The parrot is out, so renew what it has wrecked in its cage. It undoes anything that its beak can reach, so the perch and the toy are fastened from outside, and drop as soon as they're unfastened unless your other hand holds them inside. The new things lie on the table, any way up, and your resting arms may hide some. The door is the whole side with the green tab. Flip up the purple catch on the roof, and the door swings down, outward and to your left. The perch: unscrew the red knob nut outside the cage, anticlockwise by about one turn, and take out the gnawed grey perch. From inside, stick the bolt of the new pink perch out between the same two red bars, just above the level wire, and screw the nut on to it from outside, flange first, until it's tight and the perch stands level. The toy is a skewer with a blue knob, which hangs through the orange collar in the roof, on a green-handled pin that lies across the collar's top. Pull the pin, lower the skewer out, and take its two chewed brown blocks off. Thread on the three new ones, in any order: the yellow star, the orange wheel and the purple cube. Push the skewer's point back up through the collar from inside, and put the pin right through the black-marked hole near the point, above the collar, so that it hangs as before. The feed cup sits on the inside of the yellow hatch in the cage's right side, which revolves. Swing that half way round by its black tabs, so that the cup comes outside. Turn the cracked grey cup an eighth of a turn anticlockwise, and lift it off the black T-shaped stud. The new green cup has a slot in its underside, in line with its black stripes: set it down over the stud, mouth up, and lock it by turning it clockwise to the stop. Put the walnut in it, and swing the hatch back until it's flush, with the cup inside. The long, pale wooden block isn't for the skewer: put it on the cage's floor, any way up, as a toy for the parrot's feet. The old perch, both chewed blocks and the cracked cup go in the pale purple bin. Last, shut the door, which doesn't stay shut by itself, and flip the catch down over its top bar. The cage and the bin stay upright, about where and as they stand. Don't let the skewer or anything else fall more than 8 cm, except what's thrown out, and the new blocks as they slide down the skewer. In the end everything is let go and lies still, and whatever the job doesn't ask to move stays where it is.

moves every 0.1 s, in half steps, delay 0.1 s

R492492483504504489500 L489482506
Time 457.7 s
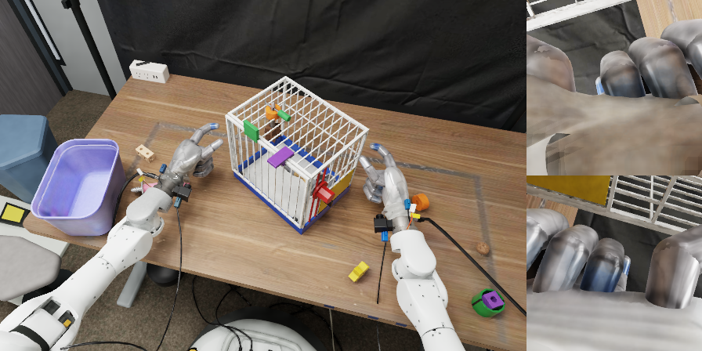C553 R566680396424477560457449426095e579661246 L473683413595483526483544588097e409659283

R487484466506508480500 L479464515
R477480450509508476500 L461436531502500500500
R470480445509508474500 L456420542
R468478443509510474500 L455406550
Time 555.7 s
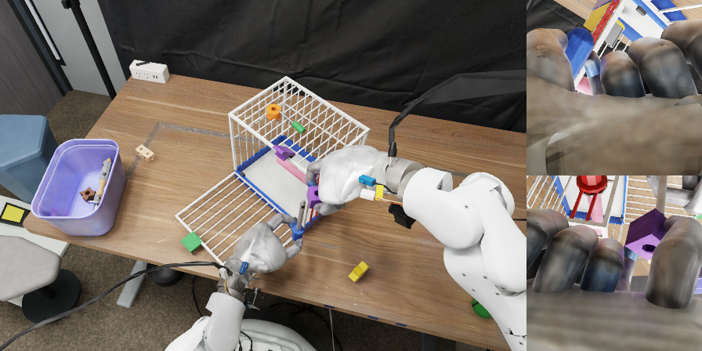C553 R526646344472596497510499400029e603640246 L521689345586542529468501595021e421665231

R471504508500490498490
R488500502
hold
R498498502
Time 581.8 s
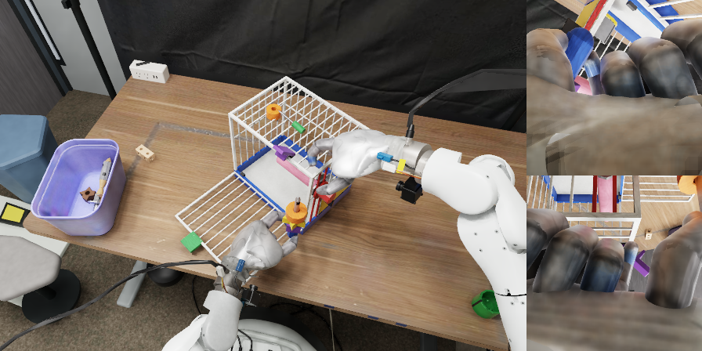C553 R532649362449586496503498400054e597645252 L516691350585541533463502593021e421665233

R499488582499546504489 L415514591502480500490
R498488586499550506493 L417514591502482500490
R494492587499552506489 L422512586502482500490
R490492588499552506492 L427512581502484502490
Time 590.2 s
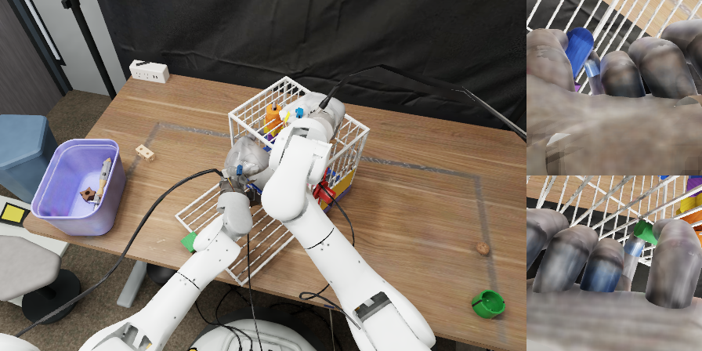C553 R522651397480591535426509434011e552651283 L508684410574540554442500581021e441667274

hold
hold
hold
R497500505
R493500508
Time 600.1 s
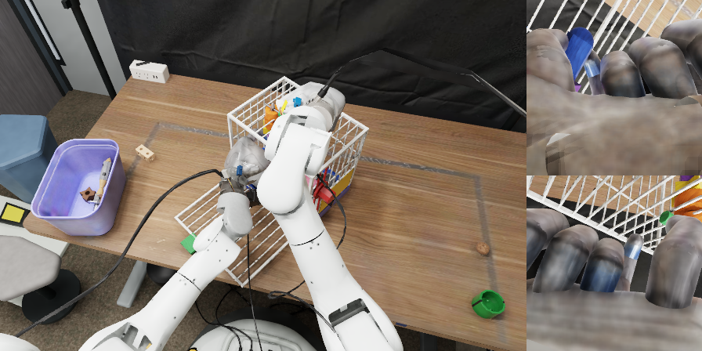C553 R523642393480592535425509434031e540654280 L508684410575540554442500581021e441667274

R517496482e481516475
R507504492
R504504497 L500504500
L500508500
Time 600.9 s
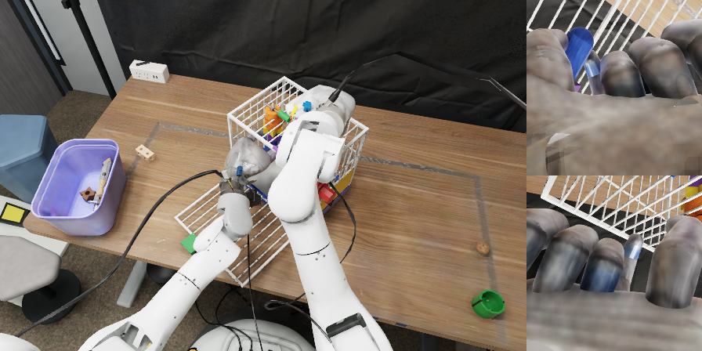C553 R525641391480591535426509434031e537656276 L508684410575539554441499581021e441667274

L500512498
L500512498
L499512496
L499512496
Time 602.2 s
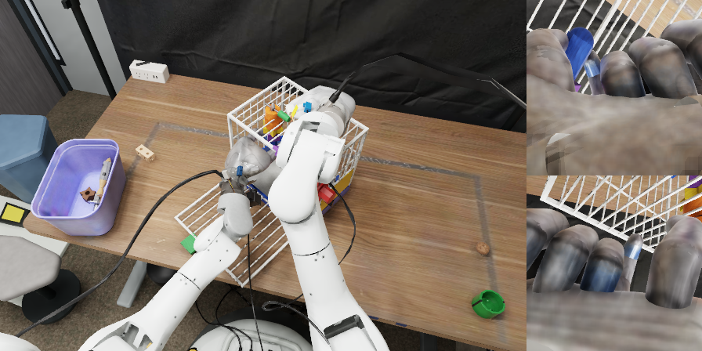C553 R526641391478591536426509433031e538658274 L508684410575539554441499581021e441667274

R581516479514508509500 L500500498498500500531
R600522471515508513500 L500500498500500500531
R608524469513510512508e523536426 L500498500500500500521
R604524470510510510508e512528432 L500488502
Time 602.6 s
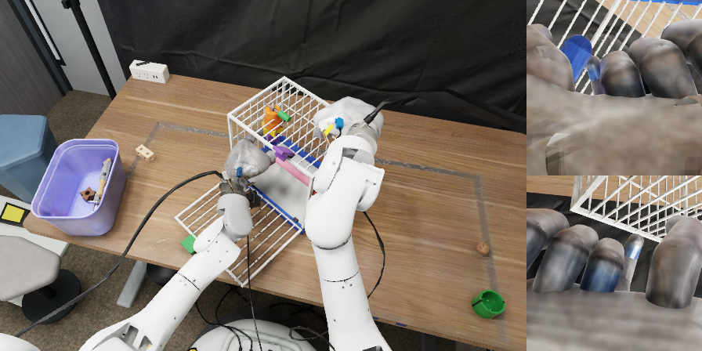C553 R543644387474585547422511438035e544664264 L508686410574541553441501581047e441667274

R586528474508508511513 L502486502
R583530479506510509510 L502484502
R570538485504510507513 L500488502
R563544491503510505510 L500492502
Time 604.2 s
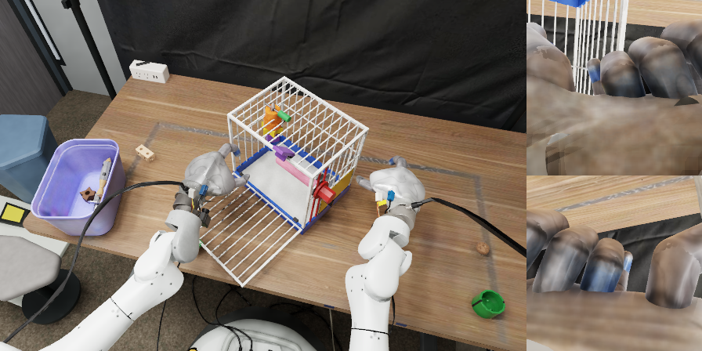C553 R577694390475571566409505459086e542670243 L483688392552571546469465588053e406663263

R500530508 L430530508504516558500
R498512502 L430528515504516558500
L425528524505518562500
L421530531504518567500
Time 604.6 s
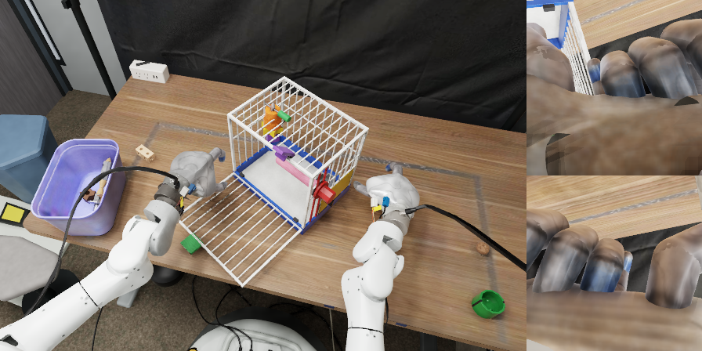C553 R576698390475571566408505460086e542669244 L470694394524587544497456590053e393654270

Re514500499 L409532542503518571506
Re514500499 L403530547503518575506
L399530554504516577500
L399530554502516577500
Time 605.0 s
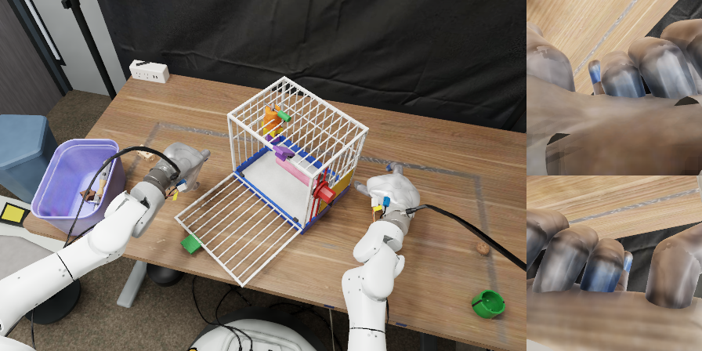C553 R577698391475571566408505460086e543669244 L452702402483588545531461587058e385643281

L396530558502516579500
L393530563502516579500
L399532562501512573500
L403530563502510567500
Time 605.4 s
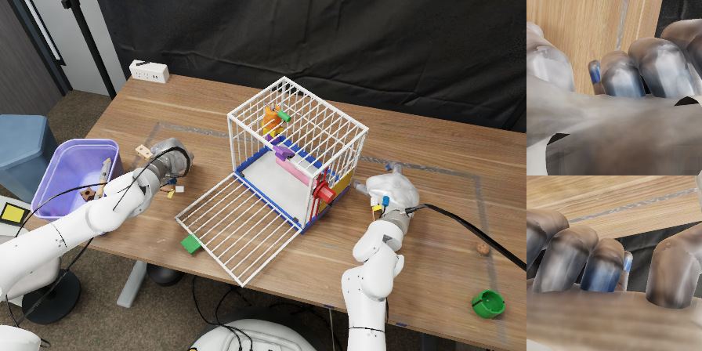C553 R576698391475571566408505460086e543669244 L430709413444565551557486581058e386637291

L431524551502508547500
L452518536500504529500
L480508521499502513500
L495504507
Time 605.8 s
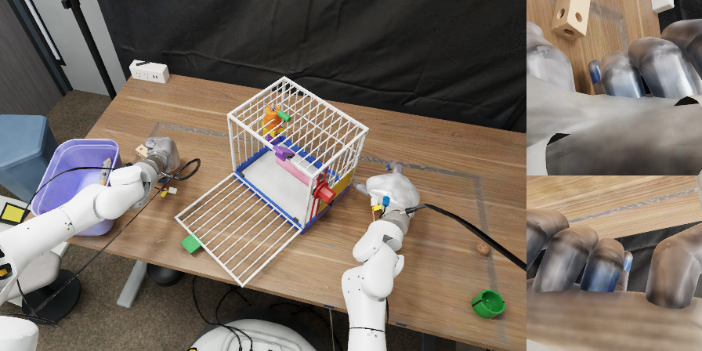C553 R576698391475571566408505460086e543669244 L419713420432550553562500579058e389636297

hold
hold
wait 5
L491504514502500500495
L479510527502500500495
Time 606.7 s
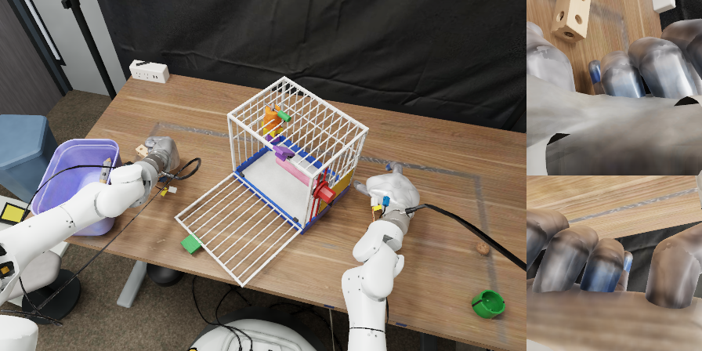C553 R576698391475571566408505460086e543669244 L420713421432550554562500578057e390636298

L472514532500500500492
L472512532500500500494
L475510526
L475510519
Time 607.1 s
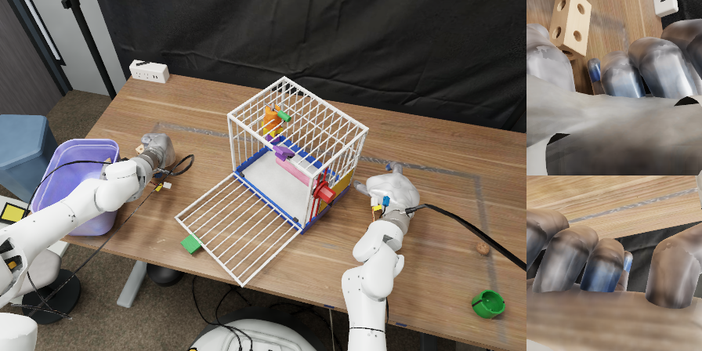C553 R576698391475571566408505460086e543669244 L414716427433550554562499578049e393637301

L486506511500500502460
L495502503500500502460
L500500502500500500486
L500500500500500500486
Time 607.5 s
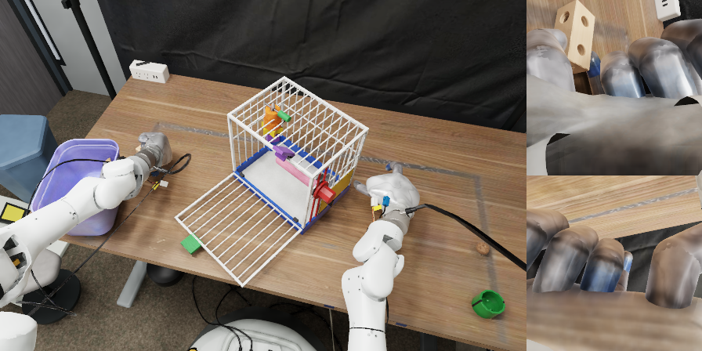C553 R576698391475571566408505460086e543669244 L413717428432550554562500578023e394637302

L500500500500500500486
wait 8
L500478500
L500456500
L518442490502494489490
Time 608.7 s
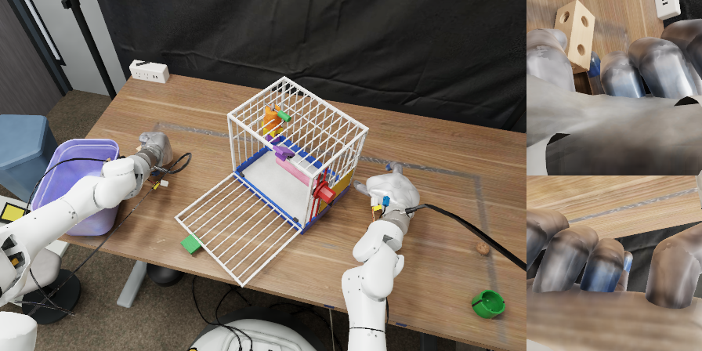C553 R576698391475571566408505460086e543669244 L413714428432550554562500578023e392636301

L537440480504488479490
L570452461503484465490
L587460447503480454490
L605468435501478447490
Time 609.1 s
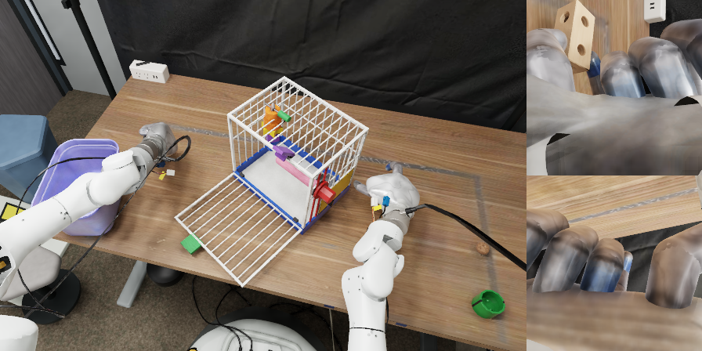C553 R576698391475571566408505460086e543669244 L426703421440565547550485585023e389636296

L616474427498476443490
L625480425498476441490
L628482426498476439490
L624486429496476440490
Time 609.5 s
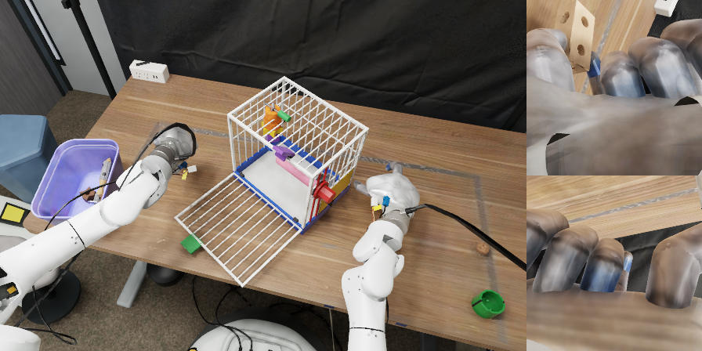C553 R576698391475571566408505460086e543669244 L449698408464585538525470592023e392645288

L620488436494476440490
L606492449493480446490
L592492460493482455490
L580492473493482458490
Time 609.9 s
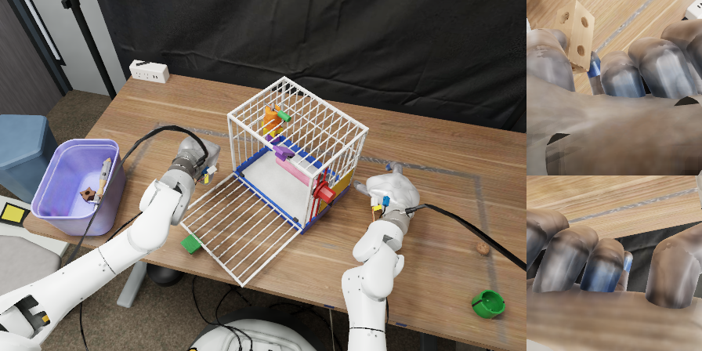C553 R576698391475571566408505460086e543669244 L469696398492595530499469595023e402656282

L578494480492484461490
L574496491492484461490e562528495
L572496501492482461490
L574502511490480463490
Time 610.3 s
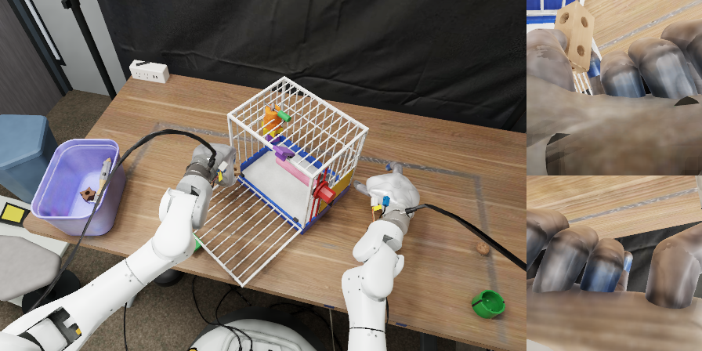C553 R576698391475571566408505460086e543669244 L483695395515596526480478595023e414662280

L575506517488480462490
L570516522486482462490
L561522526487480466490
L543530522488482474490
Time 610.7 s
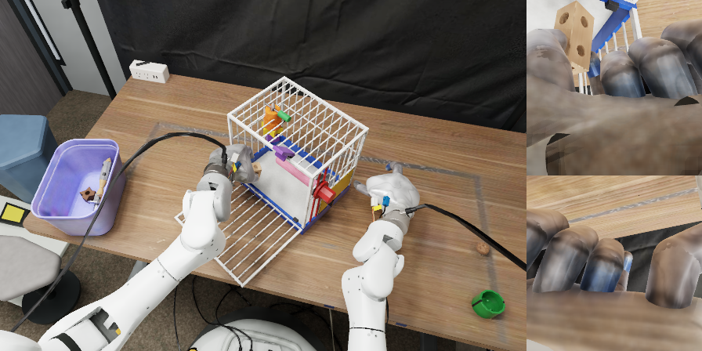C553 R576698391475571566408505460086e543669244 L497698399535591521463493593023e429665281

L534534515490488480490
L514522509494492489490
L503506505
L499498504
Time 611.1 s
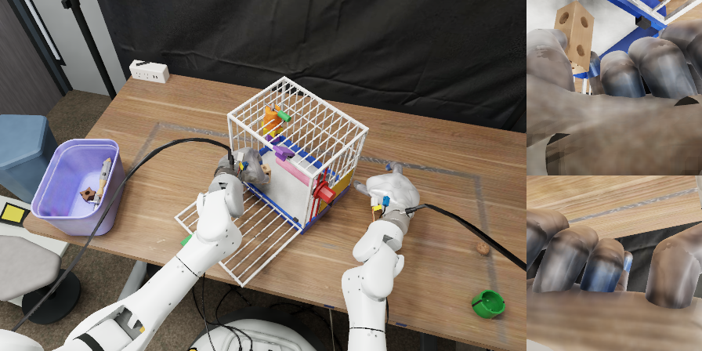C553 R576698391475571566408505460086e543669244 L502703401543589518458502591023e436665281

L496500503
L496500503
hold
hold
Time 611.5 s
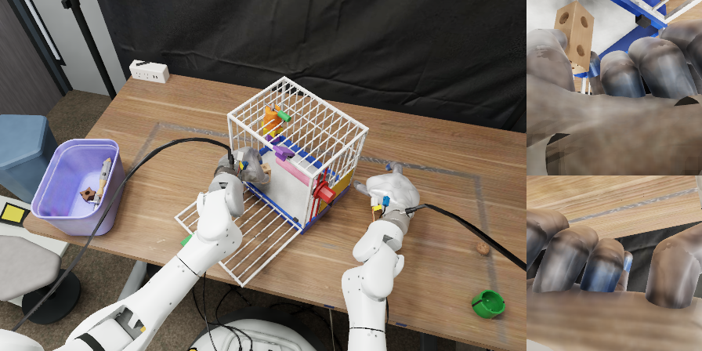C553 R576698391475571566408505460086e543669244 L501703401543589519458501591023e437665281

hold
L500514502
L498530502
L500534500
L500532498
L502518498
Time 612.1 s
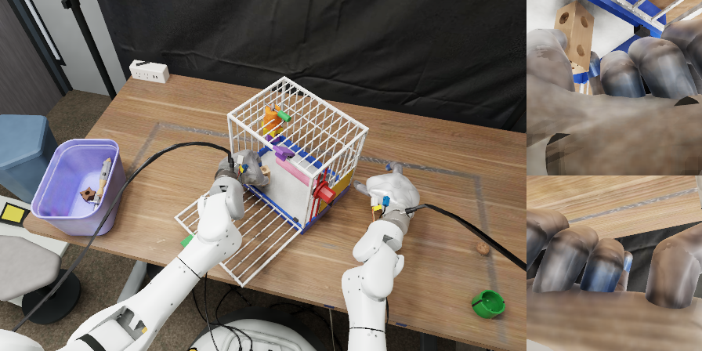C553 R576698391475571566408505460087e543669244 L501707402543588519457501590023e437665280

L501508496
L502502498500500500523
L502502498500500500523
L502502498500500500516
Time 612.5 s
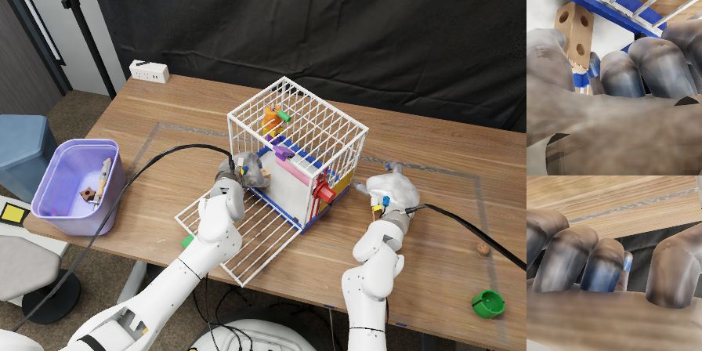C553 R576698391475571566408505460087e543669244 L501708402543588519457501590039e438665280

hold
hold
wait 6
R491518506 L497482495
R480534512 L496464491
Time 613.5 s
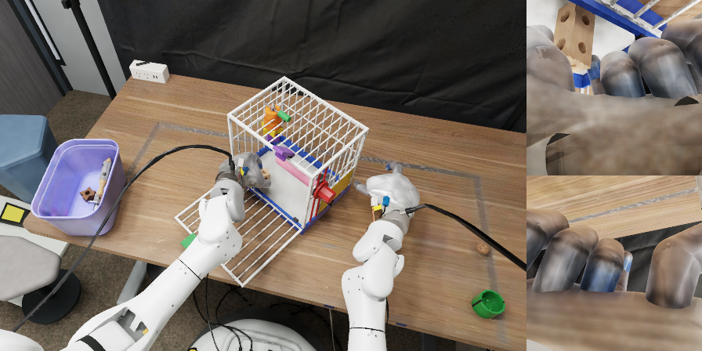C553 R577699391476570567408506461087e543669245 L501708401542589519457501590041e437665280

R468534525505492503500 L487450484
R464520534511486506500 L477448478
R472510532516482507500 L461454471502502500505
R474508530516480509500 L450458465502502500505
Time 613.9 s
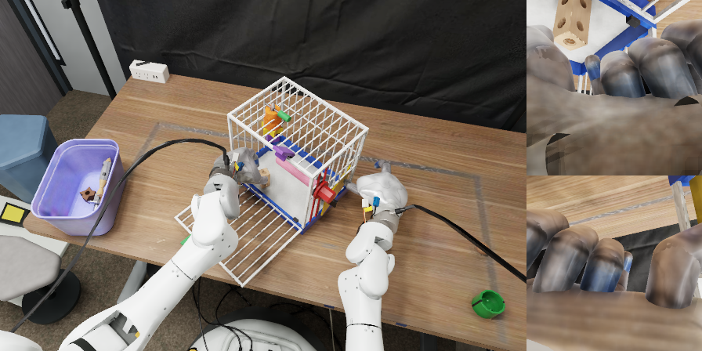C553 R569703397467564569412505453087e545669247 L498698397543588519458501591043e432666277

R478508523514482507500 L435460461500500500510
R479506519514484507500 L430460459500498500509
R503502493507490505500 L428458458500498502509
R527498472 L427458456500500502506
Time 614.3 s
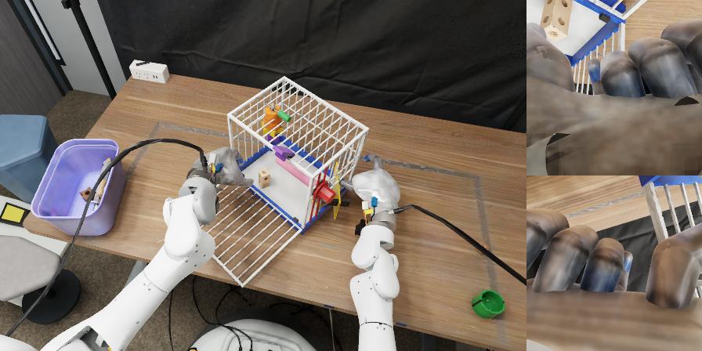C553 R566703400456555571417505444087e549669248 L485690389543588519457501591055e422666271

R539494461 L442466465
R539494459 L454476473
R523498475 L476488484
R508502488 L489496494
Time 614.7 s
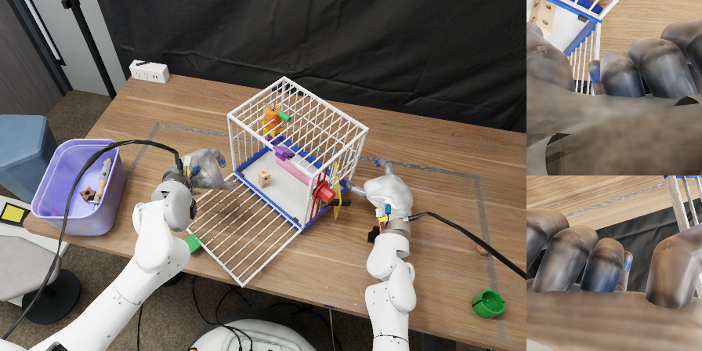C553 R573701394456555571417506444087e552669244 L477685383542589519458501591057e414666267

R497504496
R498504498
R498504498
R498504498
R498504498
R498504498
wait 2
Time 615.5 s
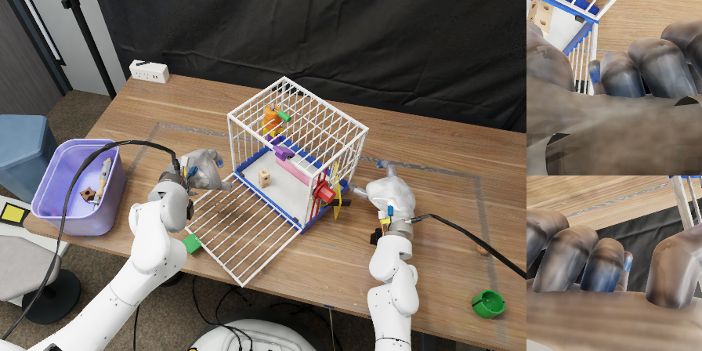C553 R573701393456555571417505444087e553669243 L476685383542589519458501591057e413666266

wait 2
R500494502e514500497
R501490504502500500500e545496493
R498494502e569490490
R491506498499498496500e560490492
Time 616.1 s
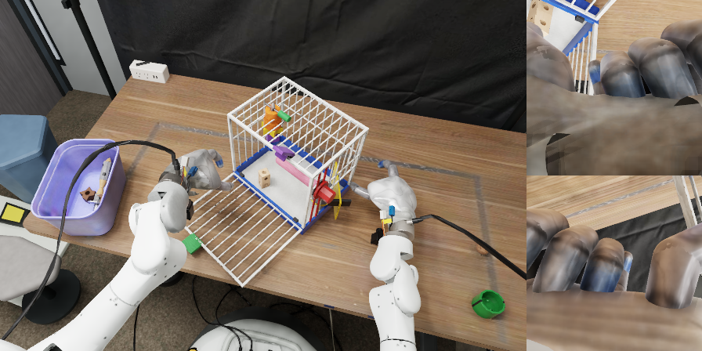C553 R574701393456554572416505445087e558669242 L476685383542589519458501591057e413666266

R487506499e526494497
R492498502
R499494504
R501494504
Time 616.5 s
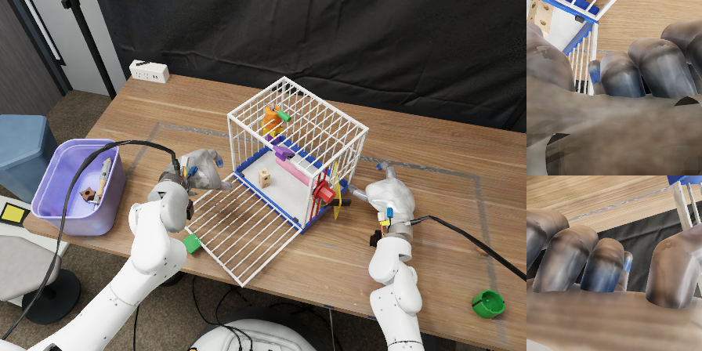C553 R573702393456556570417505444087e563668241 L476685383542589519458501591057e413666266

R501494504
R500496502
hold
hold
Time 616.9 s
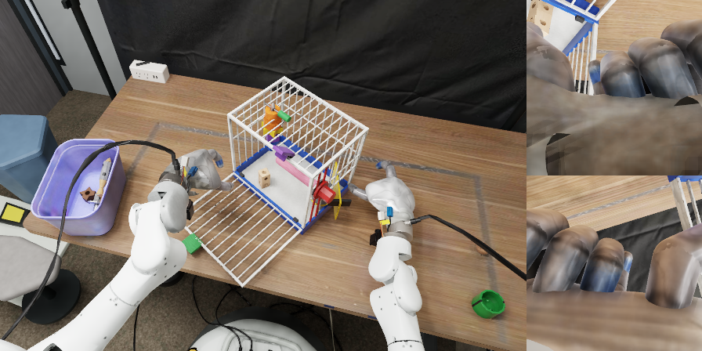C553 R573702393456555571417505444087e563668240 L476685383542589519458501591057e413666266

hold
R502508479498504500500
R502516459498508498500
R499526435496510499494
R495530426494512501494
R486524423496514501484
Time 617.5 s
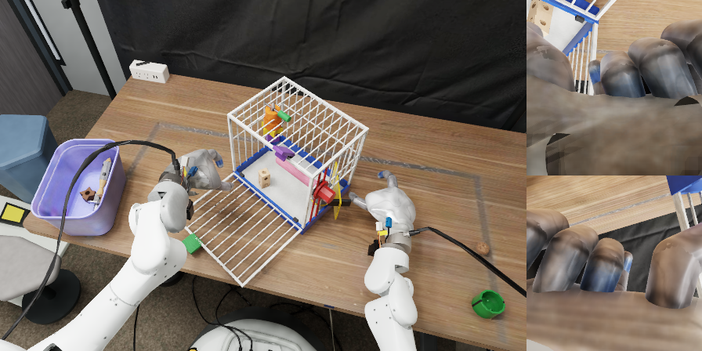C553 R573705383461557572414505450083e559669232 L476685383542589519458501591057e413666266

R476518423496514501487
R460512427496514503482
R452510428496516503486
R439508441499516504486
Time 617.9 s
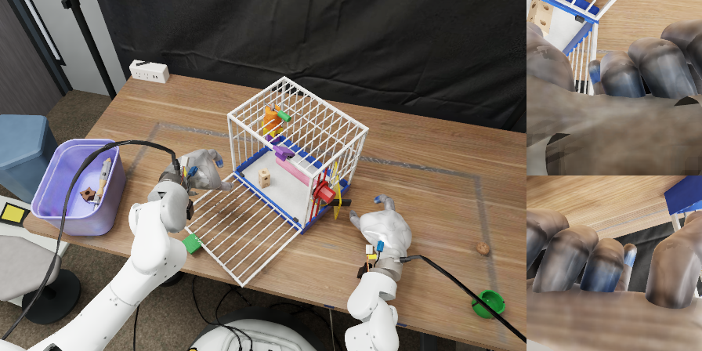C553 R567707369470559575409505460054e550670221 L476685383542589519458501591057e413666266

R431508453501518504492
R432508479500516502500
R438508497501512504500
R464506503500506502500
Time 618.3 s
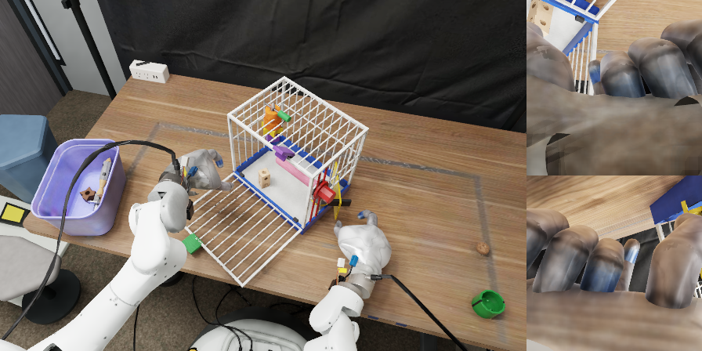C553 R555707364478557579404504471045e539669217 L476685383542589519458501591057e413666266

R486504501
hold
hold
hold
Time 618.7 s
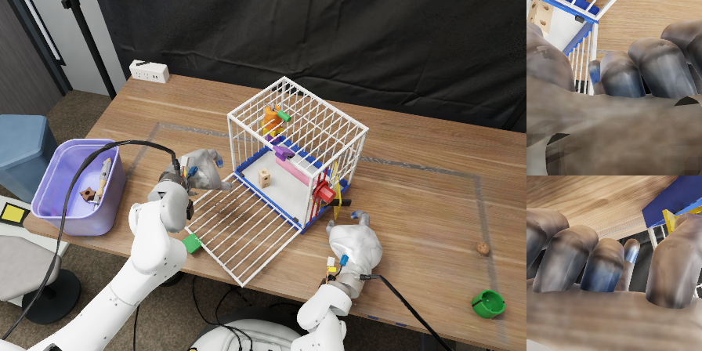C553 R554707364479557579404504471045e536669219 L476685383542589519458501591057e413666266

R493502516
R485502534
R495498546
R512498547
R533500530498490500500
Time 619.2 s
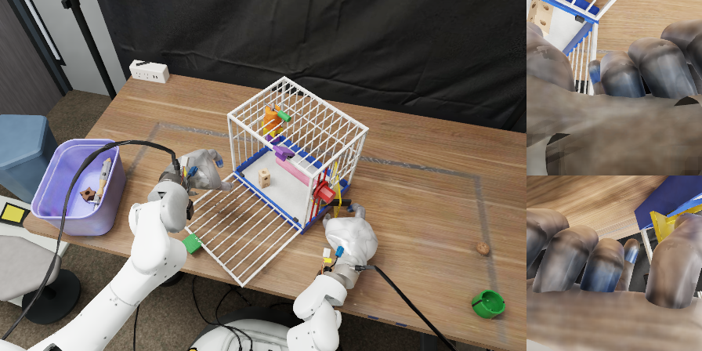C553 R553708371479558579404504471045e538670224 L476685383542589519458501591057e413666266

R542500514496480501500
R557498509496476499500
R556494513496474499500
R556494523495474497500
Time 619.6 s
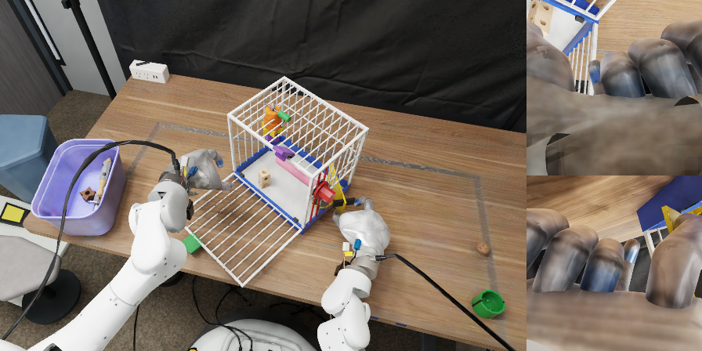C553 R560709374465560572411501455045e550670226 L476685383542589519458501591057e413666266

R551492530495474497500
R545494538495474497500
R540496543497476496500
R531496549497476496500
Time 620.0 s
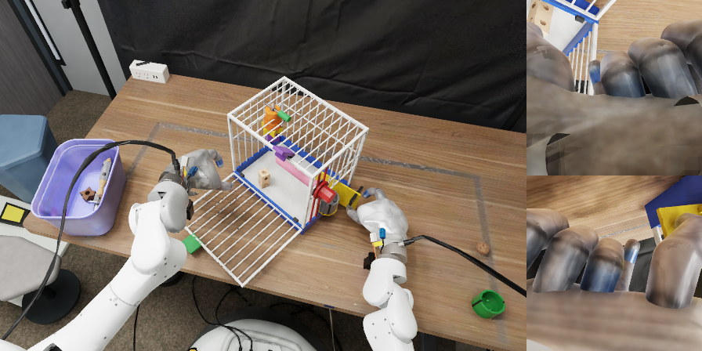C553 R568708381452563562421500439045e564668231 L476685383542589519458501591057e413666266

R523498550495476497500
R515498552495476497500
R507498554497476496500
R496498550497478496500
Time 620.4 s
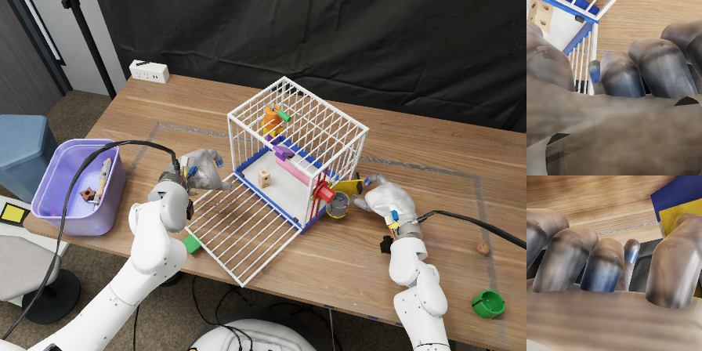C553 R570708391443565551433500426045e573664243 L476685383542589519458501591057e413666266

R491498543496480499500
R488498533498484498500
R489498527498488498500
R505496503
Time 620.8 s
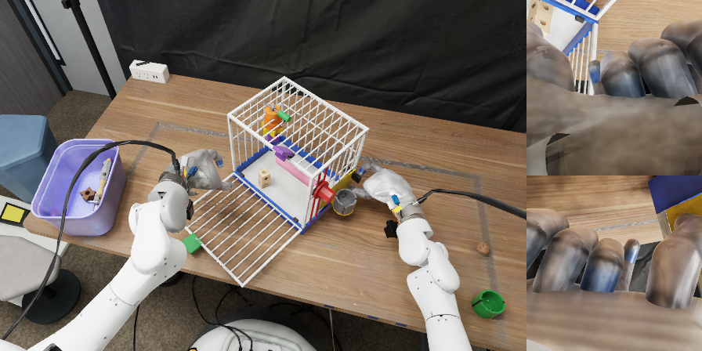C553 R568708398439566543442499419045e577660252 L476685383542589519458501591057e413666266

R521490483
R529490473
R527490472
R515494483
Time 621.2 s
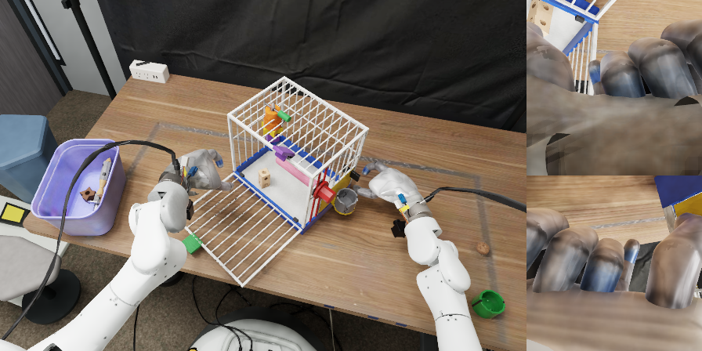C553 R572706394438567542443499418045e579659252 L476685383542589519458501591057e413666266

R505498493
R497500496
R497502496
R499504496
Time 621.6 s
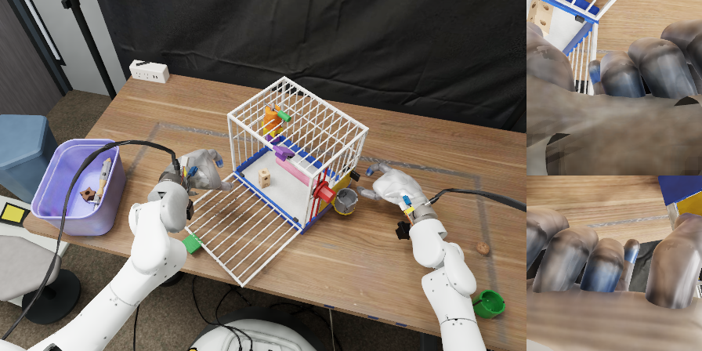C553 R573705394438567542443499418045e580660249 L476685383542589519458501591057e413666266

R500502498
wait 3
R510488490504506507500
R519476482507512515500
R519466474508520521500
R516460468510524527500
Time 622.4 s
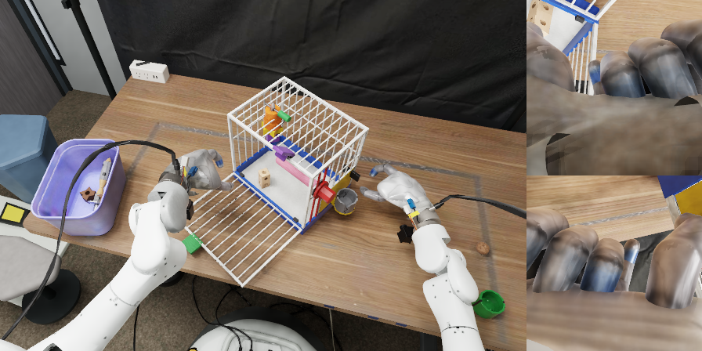C553 R575701390436559549437496423045e577662244 L476685383542589519458501591058e413666266

R497458458514528528514
R485464450514534526514
R461480441509540523521
R446492436504544520516
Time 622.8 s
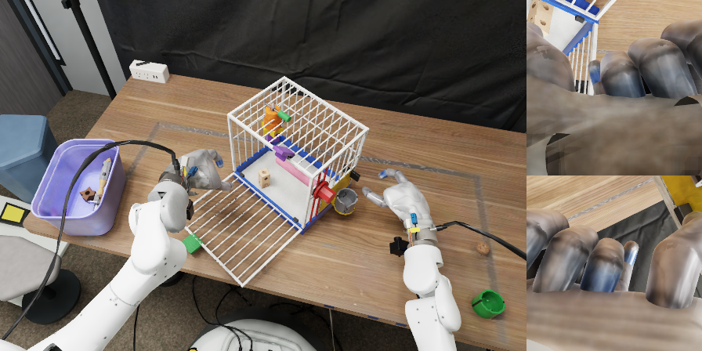C553 R574694382442543569421489440064e564667230 L476685383542589519458501591058e413666266

R432508437499544516514
R427520442494542511508
R437522462491532508500
R449522480491522508500
